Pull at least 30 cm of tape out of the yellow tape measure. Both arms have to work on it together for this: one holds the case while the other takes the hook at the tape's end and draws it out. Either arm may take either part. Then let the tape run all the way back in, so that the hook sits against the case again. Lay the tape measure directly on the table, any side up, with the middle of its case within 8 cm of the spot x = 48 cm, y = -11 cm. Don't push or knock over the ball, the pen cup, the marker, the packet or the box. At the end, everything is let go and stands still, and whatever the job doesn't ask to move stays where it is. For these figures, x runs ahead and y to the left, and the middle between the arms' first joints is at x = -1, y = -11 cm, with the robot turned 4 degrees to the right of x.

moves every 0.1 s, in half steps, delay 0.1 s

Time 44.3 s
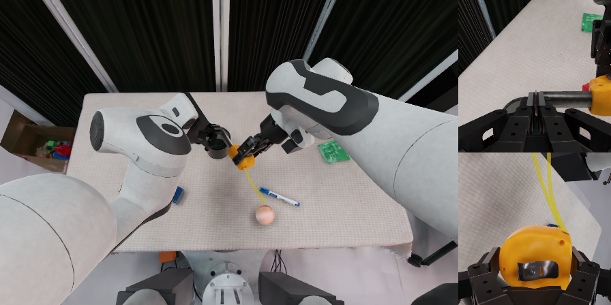C569 R515666308443573463438432460065e566552233 L497656326559572537553500415003e447544213

R479494524495506507490 L504494486502500498511
R484494520495506507490 L495488487
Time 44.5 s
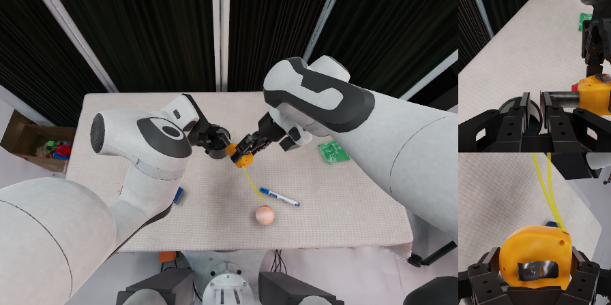C569 R515666309443573463438432460065e566552234 L498656325559572536552500415014e447544212

R484494518495506507490 L480472482
R486496516495506507490 L465458474
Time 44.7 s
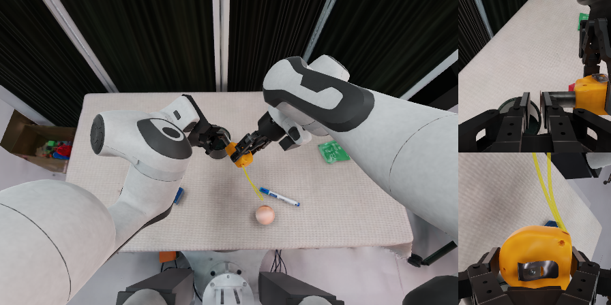C569 R514666309443574464438432460065e566552234 L498655325559572537552500415014e447544211

R484502514498506504490 L446442465500498498521
R485510510498504498490 L430434458500498496521
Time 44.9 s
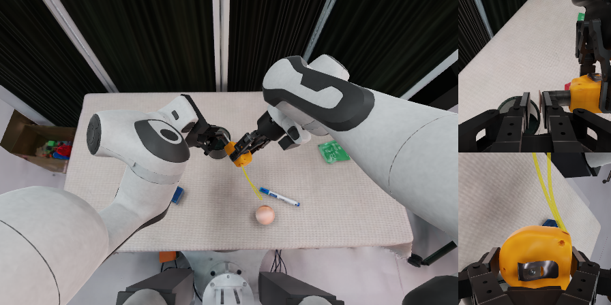C569 R513665310442573464439432461065e566552234 L496652323559572536552501415014e444543207

R487516509501504494490 L427434451501498494521
R485520508508504487490 L428444441501500494537
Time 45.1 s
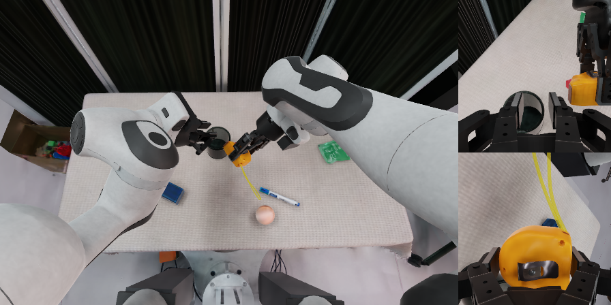C569 R513666310442573464438432461065e565553234 L490647322558572538553502415035e441543201

R487522507512502481490 L427454433499502494530
R490524499512500479490 L431462434499502494530
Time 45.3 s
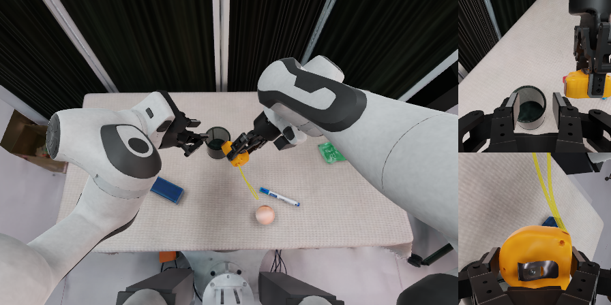C569 R511667311444575466436434461065e564553234 L484643319558572539554502416046e438544194

R495528491518500470490 L429474433497502494539
R499530488523500462490 L427484433498502496526
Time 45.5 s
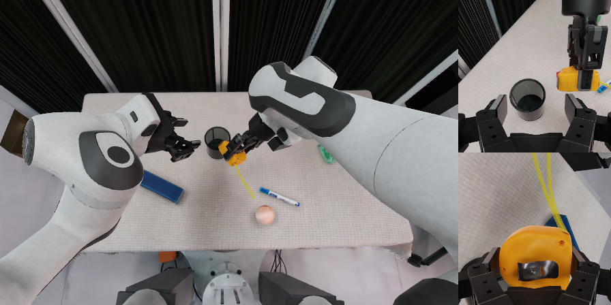C569 R509670311448579468432439459065e563553234 L478640315558572539554502416065e435545187

R502528484525500457490 L450494446496502496520
R500522480527500457490 L472498461498502496508
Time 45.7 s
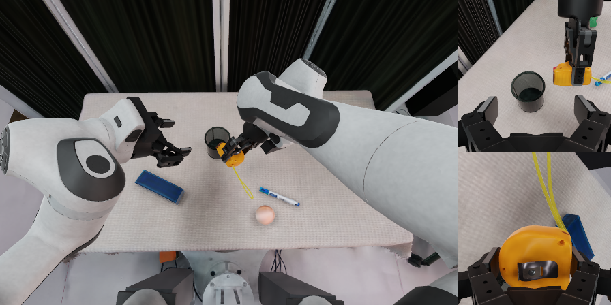C569 R508673311457586473426449456065e561552233 L473640312558572539554502416085e434546182

R502520480529500457490 L493500475496504496500
R506518483529500457490 L504502482496504496500
